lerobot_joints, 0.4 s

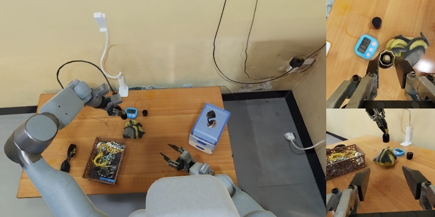R joints -79 56 3 119 19 -8 -10, 395 19 129, 67 71 -21, 73 -69 -1, 55. L joints 130 56 -57 -67 -80 3 49, 606 221 132, 13 -46 -88, -96 -28 0, 24. Camera -9 46 1216, 50 -3 -87, -7 -100 -1
{"right_j1.pos": -78.9, "right_j2.pos": 55.8, "right_j3.pos": 2.7, "right_j4.pos": 119.3, "right_j5.pos": 18.8, "right_j6.pos": -8.0, "right_j7.pos": -10.0, "right_grip.pos": 54, "left_j1.pos": 130.0, "left_j2.pos": 56.2, "left_j3.pos": -56.6, "left_j4.pos": -66.5, "left_j5.pos": -80.1, "left_j6.pos": 3.0, "left_j7.pos": 49.2, "left_grip.pos": 24}

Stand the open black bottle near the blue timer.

{"right_j1.pos": -79.0, "right_j2.pos": 55.8, "right_j3.pos": 2.8, "right_j4.pos": 119.3, "right_j5.pos": 18.8, "right_j6.pos": -8.0, "right_j7.pos": -10.0, "right_grip.pos": 55, "left_j1.pos": 138.0, "left_j2.pos": 57.6, "left_j3.pos": -57.2, "left_j4.pos": -61.6, "left_j5.pos": -80.1, "left_j6.pos": -0.6, "left_j7.pos": 46.7, "left_grip.pos": 0}
